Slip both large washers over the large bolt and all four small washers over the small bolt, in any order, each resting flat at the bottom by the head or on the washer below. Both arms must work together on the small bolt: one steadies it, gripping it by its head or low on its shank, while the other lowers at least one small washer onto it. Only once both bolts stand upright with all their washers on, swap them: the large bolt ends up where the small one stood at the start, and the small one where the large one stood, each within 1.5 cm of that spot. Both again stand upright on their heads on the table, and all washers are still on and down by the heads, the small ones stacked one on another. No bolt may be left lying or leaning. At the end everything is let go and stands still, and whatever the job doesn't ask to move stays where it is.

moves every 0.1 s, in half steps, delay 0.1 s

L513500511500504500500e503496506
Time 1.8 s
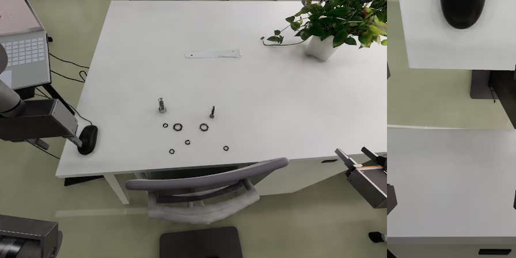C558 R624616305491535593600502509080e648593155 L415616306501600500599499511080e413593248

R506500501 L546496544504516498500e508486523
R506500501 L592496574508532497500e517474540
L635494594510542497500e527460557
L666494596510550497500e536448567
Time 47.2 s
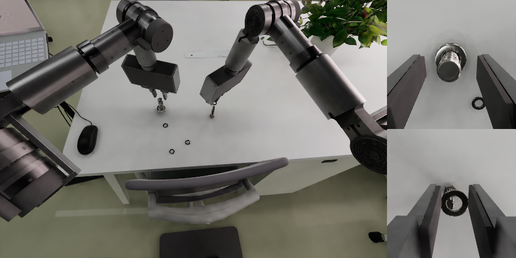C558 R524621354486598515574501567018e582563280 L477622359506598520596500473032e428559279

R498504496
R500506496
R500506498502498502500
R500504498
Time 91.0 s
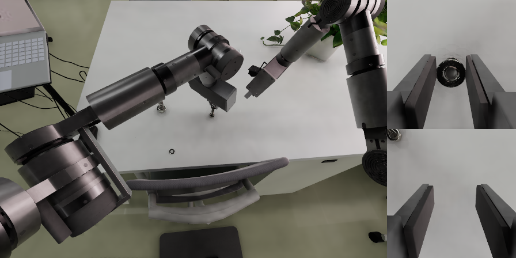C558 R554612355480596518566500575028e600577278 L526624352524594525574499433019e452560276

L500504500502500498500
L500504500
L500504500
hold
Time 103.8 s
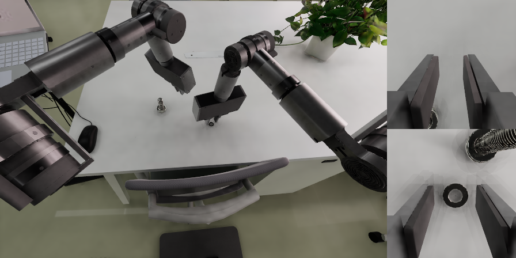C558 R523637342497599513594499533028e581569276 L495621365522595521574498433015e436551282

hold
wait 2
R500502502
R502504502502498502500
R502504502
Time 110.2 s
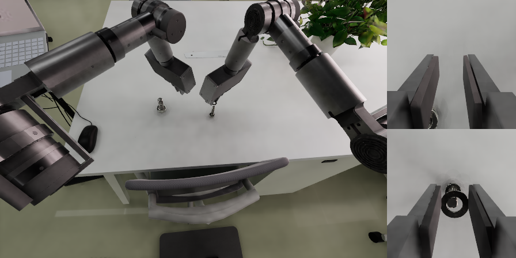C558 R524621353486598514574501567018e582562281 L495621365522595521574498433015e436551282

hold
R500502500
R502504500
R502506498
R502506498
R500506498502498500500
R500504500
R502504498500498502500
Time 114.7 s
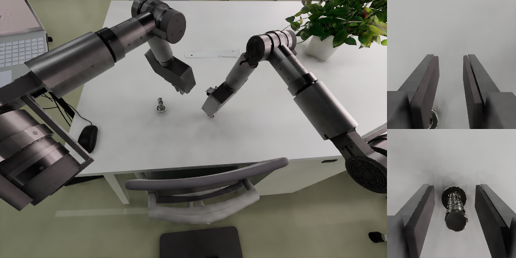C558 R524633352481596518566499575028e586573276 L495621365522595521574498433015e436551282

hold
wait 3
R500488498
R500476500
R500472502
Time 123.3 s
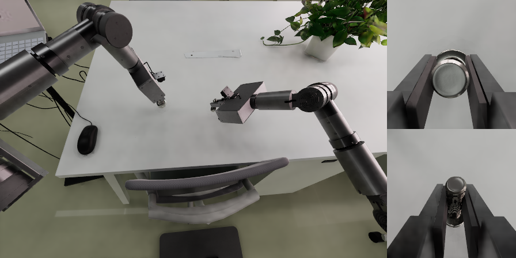C558 R524622353441565549563499577009e616600256 L478621357533593519550500413018e412561276

R542502506e528506496
R617502512e581512489
R637500514e593510488
R580506509e551504492
R522504504
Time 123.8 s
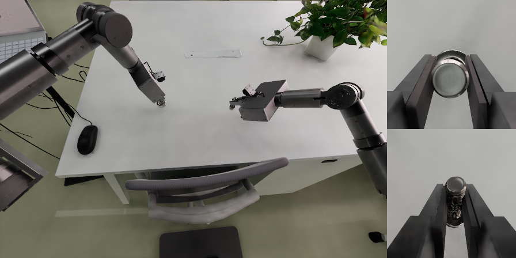C558 R542622355441565549563499577009e627601255 L478621358533593519550500413018e413561276

hold
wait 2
L528508500e520502504
L601522496498500498500e575502512
L680530487e633496515
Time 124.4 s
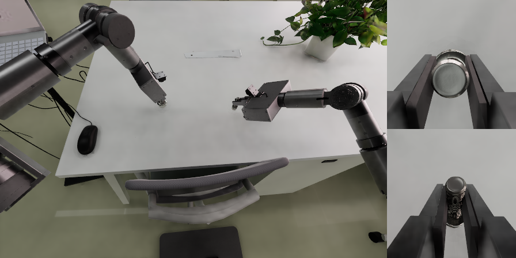C558 R544622355442565549564499577009e629601254 L481622358532593519551500414018e417561276

L723524475e666486512
L712512464500506500500e658478501
L645500468e609482495
L568494482e547492496
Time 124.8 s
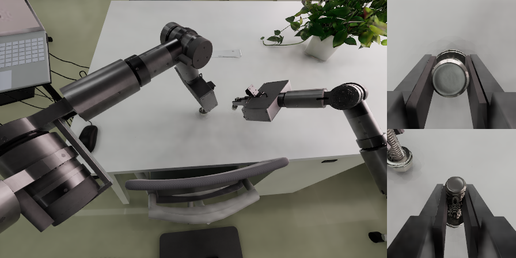C558 R544622355442565549564499577009e629601254 L521626353533593518550499413018e444559278

L514498495
hold
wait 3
L500508498
L501518494
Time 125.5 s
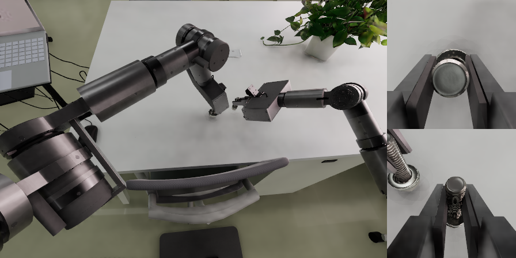C558 R544622355442565549564499577009e629601254 L526626352534593518549499413018e449558277

L500516496
L500512498
L500506500
L500506500
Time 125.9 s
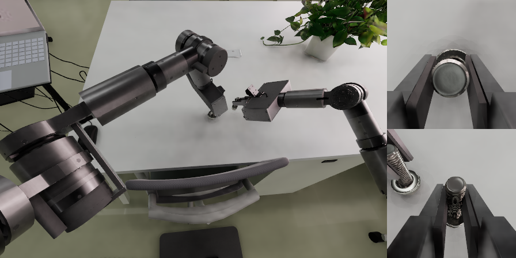C558 R544622355442565549564499577009e629601254 L526629351533593518550498413018e449559277

L500506500
L500504498
hold
hold
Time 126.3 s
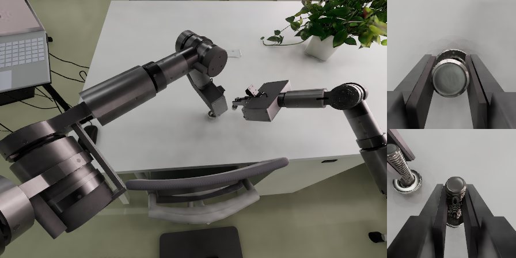C558 R544622355442565549564499577009e629601254 L526629352534592518550499413018e449559277

L500502500502500500520
L500500500502500500520
L500500500500500500506
hold
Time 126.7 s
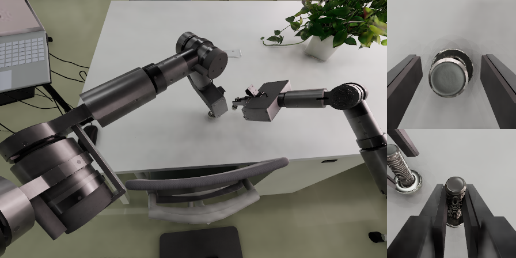C558 R544622355442565549564499577009e629601254 L526630352533592519549500413037e449560277

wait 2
L496490498
L492478495
L490474495
L490474497
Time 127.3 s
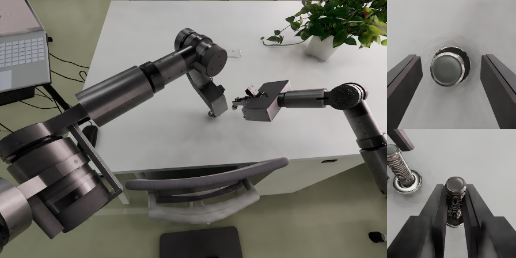C558 R544622355442565549564499577009e629601254 L525627351533592519549500413037e447560277

L490474497
L490474497
L492478497
L496488500
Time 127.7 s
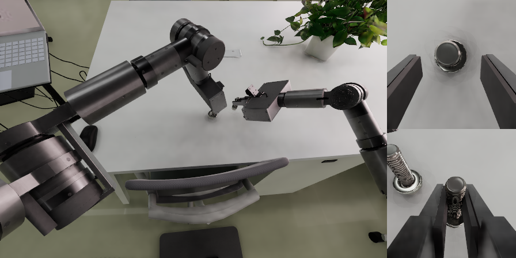C558 R544622355442565549564499577009e629601254 L523622350533592518549500413037e445560277

hold
hold
hold
L465500509e478500502
L377496532496498502500e421500505
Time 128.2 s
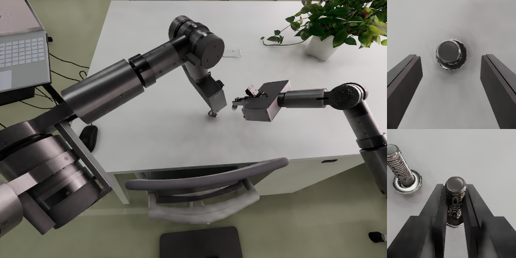C558 R544622355442565549564499577009e629601254 L522621350534592518549499413037e441560278

L283482550e361496504
L237458554e328488493
L250446541504498500500e339480484
L327456524506498501500e389484483
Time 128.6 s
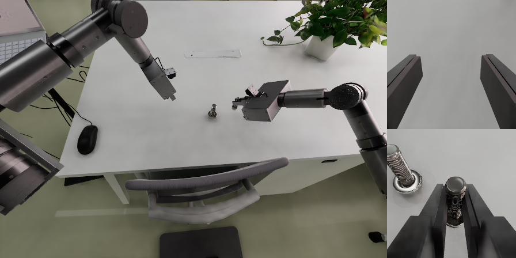C558 R544622355442565549564499577009e629601254 L480615358533593516548498412037e418558278

L423482510e451492490
L484496503
hold
hold
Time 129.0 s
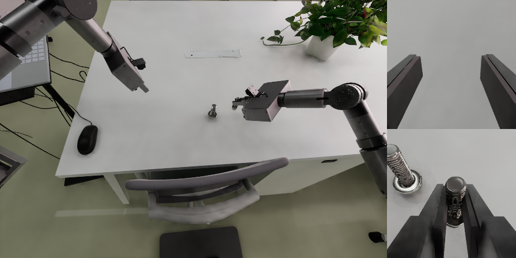C558 R544622355442565549564499577009e628601255 L464611360533593519550500413037e405557276

hold
R491500507e494498505
R468500523498502504500e474488520
R436500541496504506500e451478536
R409498553493504507500e432466550
R391494555493504507500e419454555
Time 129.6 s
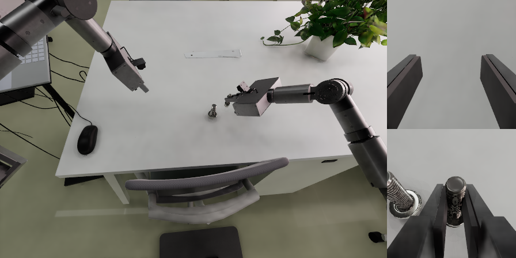C558 R535623361441564548565503576009e621598260 L464611360533593519550500413037e405557276

R384492548496504504500e413446555
R386492539498502502500e416444547
R401492528498502500500e425446538
R422492518e441454529
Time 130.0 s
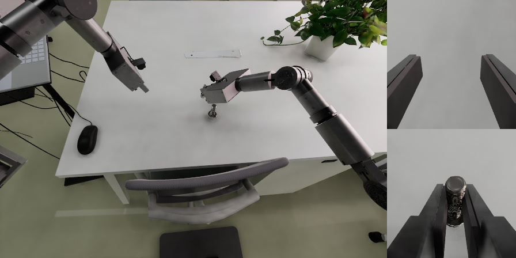C558 R513623371441565548568507573009e605588270 L464611360533593519550500413037e405557276

R451492510e464470517
R482496502e483486507
R496498500
hold
